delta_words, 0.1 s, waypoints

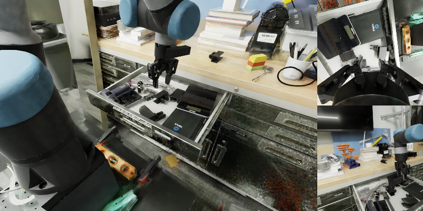R 9 336 542, -9 99 -8, -77 -12 -63, 54. Camera 339, -1 64 76, 100 1 0

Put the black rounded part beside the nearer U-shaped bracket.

R left 62 down 36 near 46 cw 2 open 1
